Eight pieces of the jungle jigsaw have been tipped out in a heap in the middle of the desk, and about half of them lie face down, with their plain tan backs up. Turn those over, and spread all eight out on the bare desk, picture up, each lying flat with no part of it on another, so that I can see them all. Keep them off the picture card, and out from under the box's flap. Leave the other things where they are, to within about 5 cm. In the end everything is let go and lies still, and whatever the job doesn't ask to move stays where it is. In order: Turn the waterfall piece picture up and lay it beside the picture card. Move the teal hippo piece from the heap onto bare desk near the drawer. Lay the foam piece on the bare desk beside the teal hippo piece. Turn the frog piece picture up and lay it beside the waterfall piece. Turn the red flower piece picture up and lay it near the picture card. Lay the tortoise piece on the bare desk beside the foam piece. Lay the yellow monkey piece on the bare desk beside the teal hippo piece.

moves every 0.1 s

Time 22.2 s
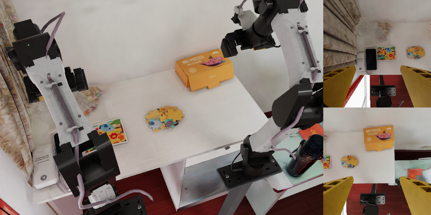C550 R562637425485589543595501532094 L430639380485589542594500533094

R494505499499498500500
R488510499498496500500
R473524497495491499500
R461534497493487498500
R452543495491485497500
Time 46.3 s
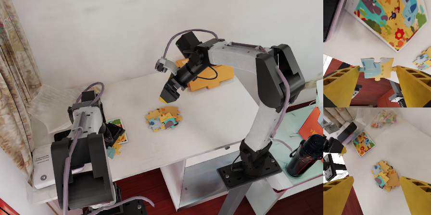C550 R501677415438578493527529592093 L457700368510599512550485585075

R496515516493522465500 L479544479481499513500
R497518515496522464500 L488538483487503509500
R498524514500520464500 L493523491493503505500
R499530514503519465500 L496516494495503503500
R507547507503515468500 L498511495496501502500
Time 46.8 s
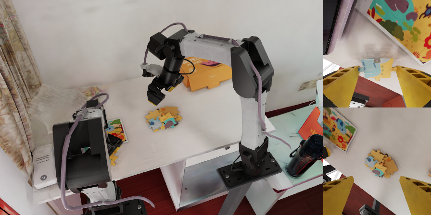C550 R499686417480598496555515582093 L453710365501600501553499585075

R515562501502512472500 L499509495496500501500
R516552499501509480500 L499507495496500500500
R514539498500506487500 L499507496496499500500
R508522500501504493500 L499507496496499500500
R505514500500503495500 L499507496496499500500
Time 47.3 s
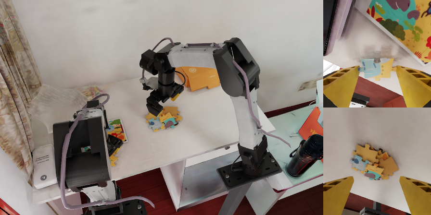C550 R502699417497600499563503577093 L453710364500600500553500585075

R504512498499502496500 L499506496497499500500
R503512498499501496500 L499506496497499500500
R503512497499501496500 L499506496497499500500
R502512497498501496500 L499506496497499500500
R502512497498501497500 L499506496497499500500
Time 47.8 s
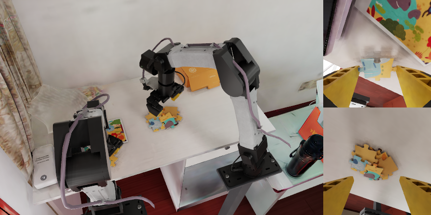C550 R502699417498600500564502577093 L454711364500600500553500585075

R502512497498501497500 L499506496497499500500
R502512497498501497500 L499504498
R503512497498501497500 L499502499
R503512497498501497500
R503512497498501497500
R502512497498501497500
R502511498498501497500
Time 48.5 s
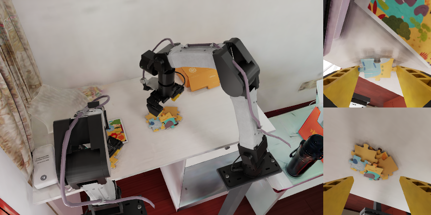C550 R502699417498600499564502577093 L453712364500600497553502584075

R502510498498501497500
R502509498499500497500
R501509498
R501509498
R502509498
R502509498
R502509498
R502509498
R502509498
R501508498
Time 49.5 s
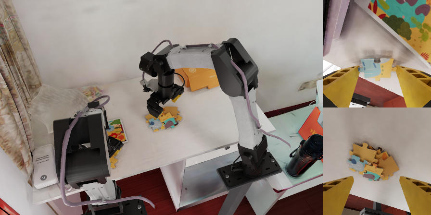C550 R503701416500600499564501577093 L453712363500600497553502584075

R501505499
hold
hold
hold
R499486500505505505494 L500500500500500500517
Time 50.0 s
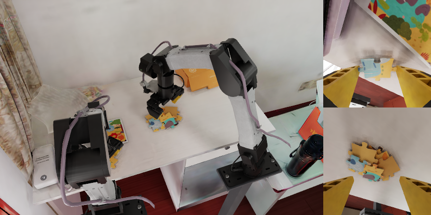C550 R503702416501600499564501577091 L453712363500600497553502584078

R498472500510509510494 L500500500500500500517
R501477494513516512489 L500500500500500500510
R501484492515522513490
R505500490510522508495 L498459512507496499500
R508512491505520503500 L496418523515492499500
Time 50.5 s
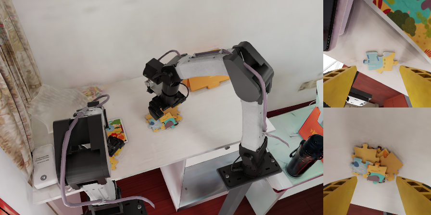C550 R503702413491599513578499563078 L454707362501600494552504585090

R509521495501515498500 L496402526519492500500
R508527496499509495500 L499408519519494500500
R505522498499505495500 L503469499502501499500
R505516497499503496500 L503518494492506500500
R502504500 L503530495490507500500
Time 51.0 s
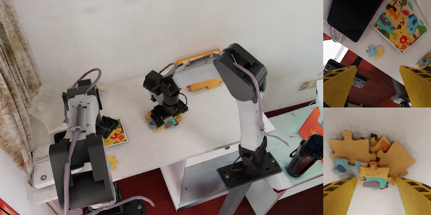C550 R506711411497599512583496555078 L452688365500600504548497588090

R500499502 L503522494492506500500
R500499502 L502505499499505500500
L501500501501505501500
R500498501 L502500500500505500500
R500498501 L502499501501504500500
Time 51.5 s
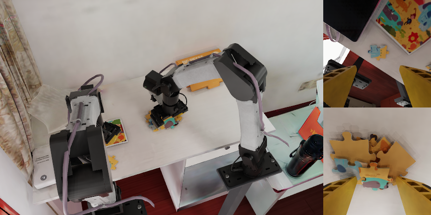C550 R506711411497599512584496555078 L453693364500600497550503587090

R500498501 L502499501501504500500
R500499501 L502499501500504500500
R500498501 L502499500500504500500
R500498501 L502499501500504500500
R500498501 L502499501500504500500
R500498501 L502499500500503500500
R500498501 L502499501501503500500
R500499501 L502499501501504500500
R500499501 L502498500501504500500
R500499501 L502498500500503500500
L502498500500503500500
L502498500501503500500
R500498501 L502498501501503500500
R500498501 L502498500501503500500
L502498500500503500500
L502498500500503500500
L502498500501503500500
L502498500501503500500
L502498500501503500500
L502499500500503500500
L502498500500503500500
R500499501500500500475 L502498500501503500500
R500499501500500500475 L502498500501503500500
R500499501500500500488 L502498500501503500500
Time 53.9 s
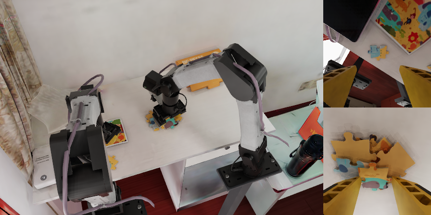C550 R506711411497599513584495554059 L453694364500600497550503586090

R500499500500500500494 L502498500500503500500
R500499500500500500494 L502498500
R500499500500500500494 L501498501
R499499500500500500504 L501498501
hold
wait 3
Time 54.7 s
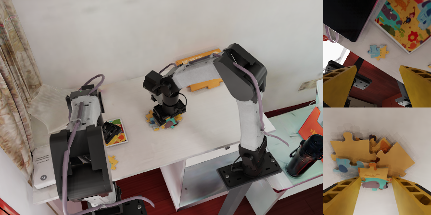C550 R506711411498599514584494554059 L453694364500600497552503585090

L500498501
L500498502
L500499502
L500499502
hold
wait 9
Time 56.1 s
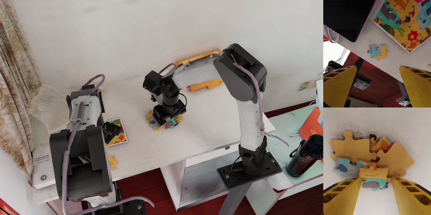C550 R506711411498599514584494554059 L453694364500600497553503585090

hold
hold
hold
hold
hold
hold
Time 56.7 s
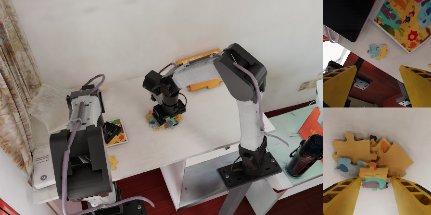C550 R506711411498599514584494554059 L453694364500600497553503585090

R494474507501499506500
R488449514503499512500
R496442515503501513500
R509448514503503511500
R541479500495510504500
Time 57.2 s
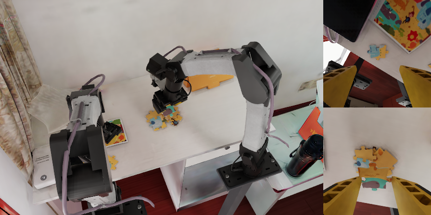C550 R506694415488598516586502552059 L453693364500600497553503585090

R563504488489516499500
R574518482486519497500
R571521480485520497500
R550523485489516500500
R534526487492511501500
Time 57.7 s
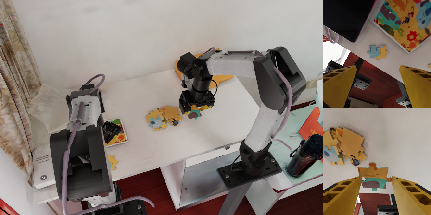C550 R530698412493600506595505531059 L453693364500600497553502585090

R519536485493504496500
R512542483493499491500
R509536486494499491500
R509528486495499493500
R509516492498500495500
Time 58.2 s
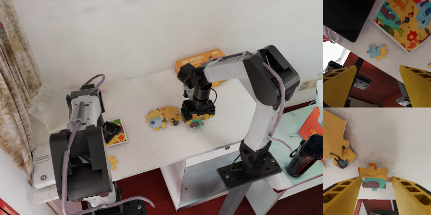C550 R532708409497600500596503529059 L453693364500600497553502585090

R509512494499501496500
R509511493498501496518
R509511493498501496518
R509511493498500496510
R509511493498500496500
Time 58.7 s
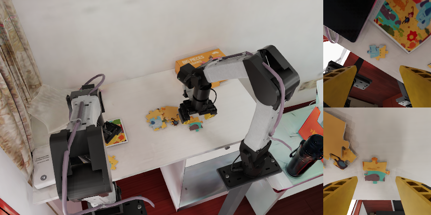C550 R532708409497600500596503528076 L453693364500600497553502585090

R509511493498500496500
R509511493498500496500
R495481505503495503500
R480451518508491509500
R464442526509483510517
R452446531509476509517
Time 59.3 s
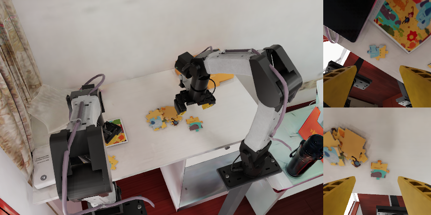C550 R526696414492599506593506537089 L453693364500600497553502585090

R440459524507466505508
R430468521506459503500
R428480516505459501500
R433489511503461500500
R467527496496476491500
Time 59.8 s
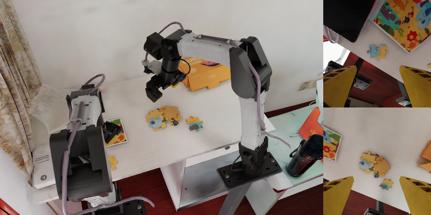C550 R499685421486599508566504575093 L453693364500600497553502585090

R497560485491489484500
R515559483491498485500
R519547486493502488500
R513524493497502494500
R507512497499502497500
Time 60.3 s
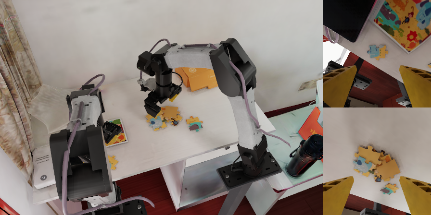C550 R500700416498600499563502578093 L453693364500600497553502585090

R505510498
R505509498
R505509498
R505509498
R505509498
R505509498
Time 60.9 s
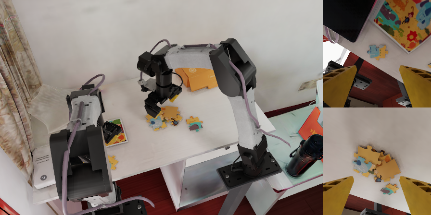C550 R501700416499600499564502577093 L453693364500600497553502585090

R504507498
R503506499
R502504500
R501503500
R501503500
R501503500
R501503500
R501503500
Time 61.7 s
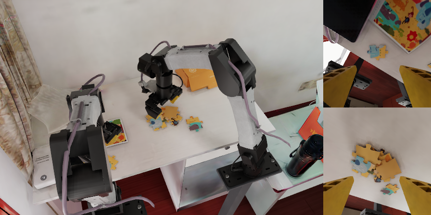C550 R501702416500600498564501577093 L453693364500600497553502585090

R501502500
hold
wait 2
R498503497501506499494
R496505494502512499494
R490511486505526498500
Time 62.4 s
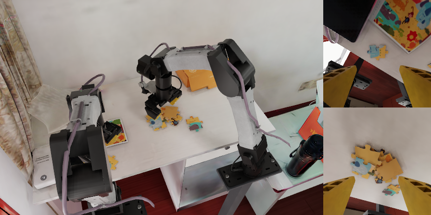C550 R500703415501600500569500573087 L453693364500600497553502585090

R485515479508537497500
R486517479508540498500
R489517484508539499500
R496514493507529499500
R500512498505519499500
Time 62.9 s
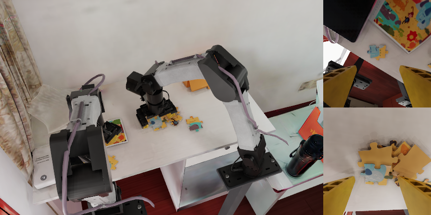C550 R495710408504600507590493543087 L453693364500600497553502585090

R502509501503510498500
R501506501502505498500
R500503501502502499500
hold
hold
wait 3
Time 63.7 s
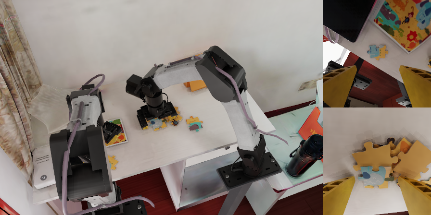C550 R496712408506599508593491535087 L453693364500600497553502585090

R499501501502501500475
R499500501502501500475
R501500500501501499489
R501500500501500499494
R500500500501500499494
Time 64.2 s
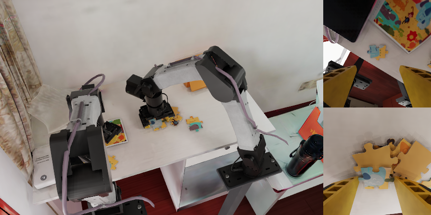C550 R495712409505599509594492534069 L453693364500600497553502585090

R500500500501500499494
R500500500501500499504
hold
hold
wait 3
R494473508501499506500
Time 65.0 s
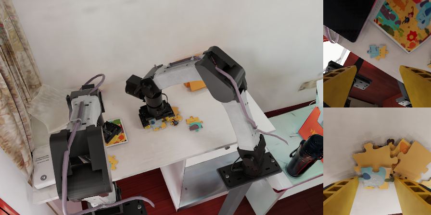C550 R495712409506599510594491534069 L453693364500600497553502585090

R488447516502499512500
R496439524503502514500
R503436531503505516500
R531458535500511512500
R552482535497514508500
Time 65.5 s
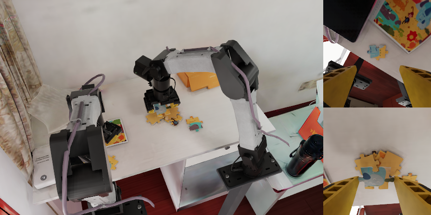C550 R499700416500599511596498527069 L453693364500600497553502585090

R567495533494517506500
R567497533494518507500
R558492532496517509500
R552489530498516511500
R537504519497511508500
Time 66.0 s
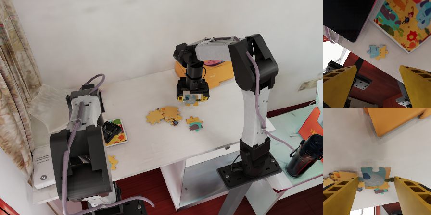C550 R531704432500600501600500493069 L453693364500600497553502585090

R525519510495507505500
R505523500496502502500
R494524494498499499500
R493515494
R493506495
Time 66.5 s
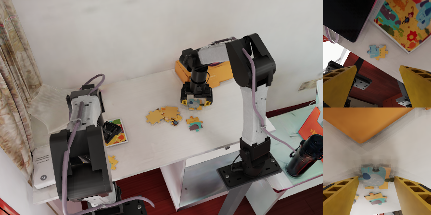C550 R534712433500600498599500490069 L453693364500600497553502585090

R497502499
hold
R499500500500500501516
R499499500500500501516
R499499500500500501510
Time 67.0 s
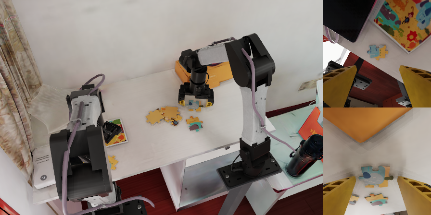C550 R534712433500600498599499489084 L453693364500600497553502585090

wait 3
R490470509506495506500
R481442518510490510500
R473433516512481511509
R466434513513473511509
R457462496506461506500
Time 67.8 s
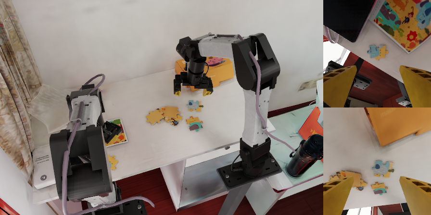C550 R529700435496600505600504502093 L453693364500600497553502585090

R452487484500453502500
R445490479501448501500
R444487478502447502500
R445482477503450504500
R447482478503453504500
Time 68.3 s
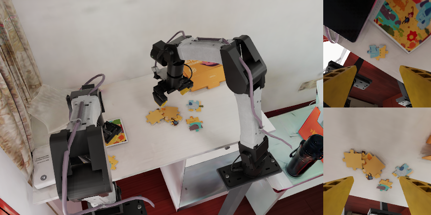C550 R507695424495600502576503565093 L453693364500600497553502585090

R468503477500469499500
R488523476497484494500
R501524484497496494500
R506520490498501495500
R504509497
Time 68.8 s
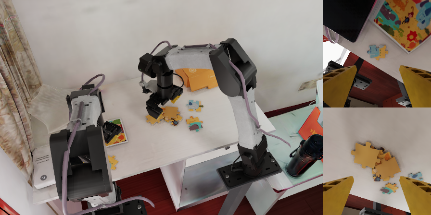C550 R502702416501600498563501578093 L453693364500600497553502585090

R501503500
hold
hold
hold
hold
hold
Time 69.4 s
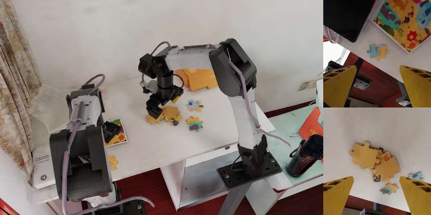C550 R502702416501600498564501577093 L453693364500600497553502585090

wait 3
R487488507502503502500
R473477514505507504500
R462483514506514502500
R459495511506521499500
R471512503503522495500
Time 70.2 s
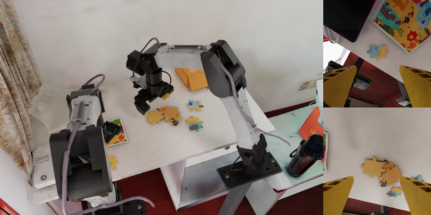C550 R492699419499600503571499571093 L453693364500600497553502585090

R482521500502522494500
R499525497501516493500
R509527495500510493500
R511519496500506494500
R508515498500503495500
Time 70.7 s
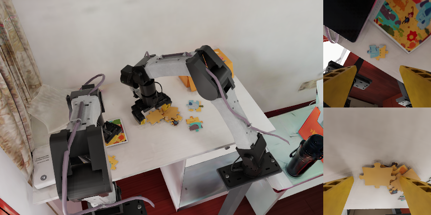C550 R491711415511599500582491557093 L453693364500600497553502585090

R503507501
R501502501
R501502501
R501502502
R501502501
R501502501
R501502501
R501502502
R501502501
R501502501
R493474511503500507500
R485446520505499515500
R492472511503500508500
R500501500501501500500
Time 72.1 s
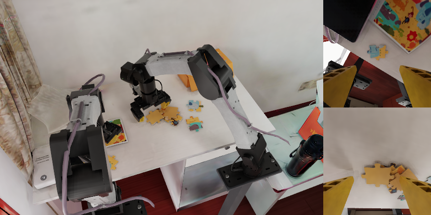C550 R490709417507600501582493557093 L453693364500600497553502585090

R506513495500501496500
R507516496500501495500
R504509498500501497500
R502503501
R502502501
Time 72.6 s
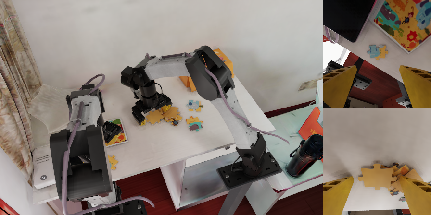C550 R491712415511599500582491556093 L453693364500600497553502585090

R502502501
R501502501
R502502501
R502502501
R502502501
R502502501
R502502501
R496467512503497507500
R490431522505493516500
R503423519504485517500
R514421516503480519500
R524437510504474517500
R530459504504469514500
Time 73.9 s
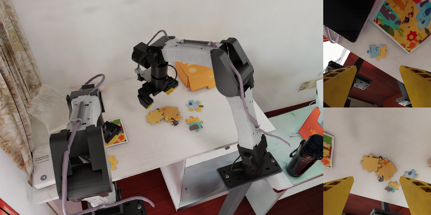C550 R495692420496600504574500567093 L453693364500600497553502585090

R523503494499478502500
R515535487495488493500
R508539486494497491500
R504532489495500492500
R501514495498501496500
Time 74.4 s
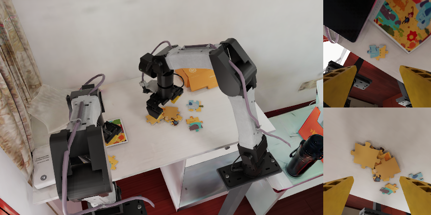C550 R502702416500600497563502578093 L453693364500600497553502585090

R499502501
R499499502
R500499502
R499499502
R500499502
R499499502
R499499502
R499499502
R499499502
R499499502
R499499502
R499498502
R499498501
R499498501
R499498501
R499498501
R499498501
R499498501
R499498501
R499498501
R499498501
R499498501
R499498501
R499498501
R499498501
R499498501
R504500506499488502494
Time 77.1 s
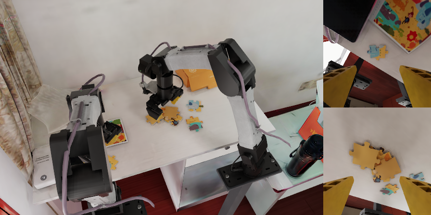C550 R502703416501600497564501577093 L453693364500600497553502585090

R509502511497476504494
R514507514496462504492
R518513516495453504494
R515518509495458503500
R512522502494465502500
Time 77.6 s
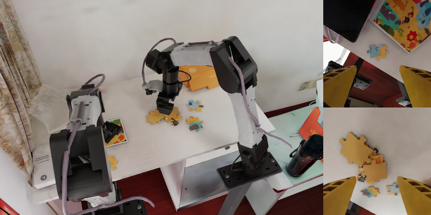C550 R507704422499600496531504595082 L453693364500600497553502585090

R507522493496480498500
R504523488497492496500
R504520488498498495500
R505518489498500496500
R506514491498500496500
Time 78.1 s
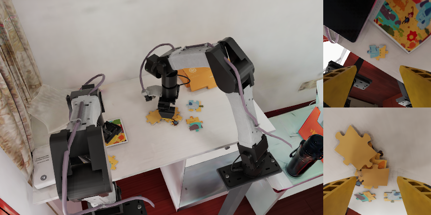C550 R506709421501600496517504598082 L453693364500600497553502585090

R507511492497501497500
R507510492497500497500
R507510492497500498500
R507509492497500498500
R507509492497500498500
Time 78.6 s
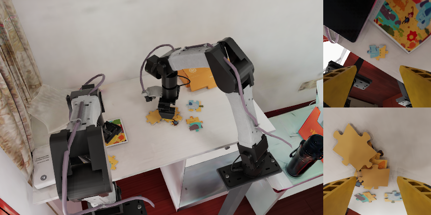C550 R507709421501600496517504598082 L453693364500600497553502585090

R506509493497500498500
R506508493497500498500
R506508493497500498500
R506508493497500498500
R506508493497500498500
R506508493497500498500
R506508494498500498500
R504506496
R502503498
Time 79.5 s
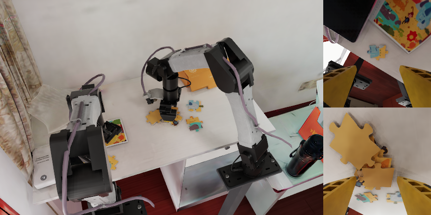C550 R508711420503600494517505598082 L453693364500600497553502585090

hold
hold
R500502500
R500502500
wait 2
R500502500500500499477
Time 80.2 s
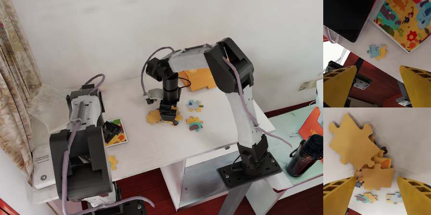C550 R508711420503600494517505598082 L453693364500600497553502585090

R501502499500500499477
R500501499500500500489
R500500499500500500494
R500500499500500500494
R500500499500500500494
R500500499500500500504
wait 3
R488472504502498508500
R476444508505495515500
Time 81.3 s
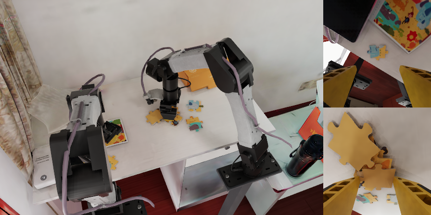C550 R508712420503600494518505598065 L453693364500600497553502585090

R477429512506497521500
R479420517507499526500
R488434507504500530500
R495453498501500533500
R496463490501497535500 L508475518516497493500
